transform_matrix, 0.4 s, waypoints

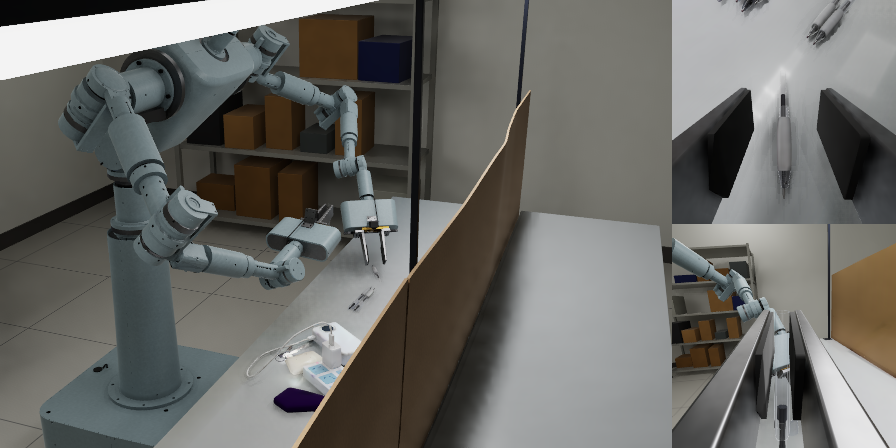R 364 5 244, 7 98 19, 100 -6 -7, 9. L 431 209 46, 34 -62 -71, -87 -49 0, 42. Camera 1001 -1676 867, -32 88 -34, 94 34 0
right matrix: 0.061 0.996 0.072 0.364 -0.197 -0.059 0.979 0.005 0.978 -0.074 0.193 0.244; gripper: 0.009
left matrix: 0.345 -0.874 0.342 0.431 -0.617 -0.486 -0.620 0.209 0.707 0.003 -0.707 0.046; gripper: 0.042

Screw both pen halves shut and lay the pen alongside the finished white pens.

right matrix: 0.111 0.976 0.189 0.358 0.157 -0.205 0.966 0.077 0.981 -0.078 -0.176 0.193; gripper: 0.003
left matrix: 0.345 -0.874 0.342 0.431 -0.617 -0.485 -0.620 0.209 0.708 0.003 -0.706 0.046
